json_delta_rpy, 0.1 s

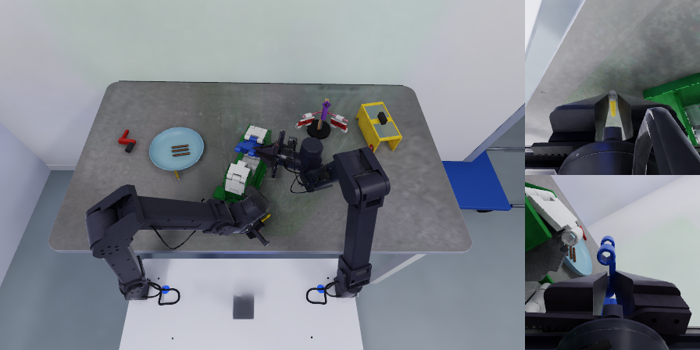R 402 -35 157, 35 94 -1, 43 -15 89, 6. L 189 -41 42, 32 -38 -87, 78 63 0, 7. Camera -166 -34 928, 52 -2 -85, -1 -100 2

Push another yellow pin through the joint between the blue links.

{"right": {"grip": 0.00}, "left": {"position": {"x": 2.2, "y": 9.0, "z": 4.3}, "rotation": {"roll": 0.0, "pitch": -0.5, "yaw": -1.9}, "grip": 0.00}}
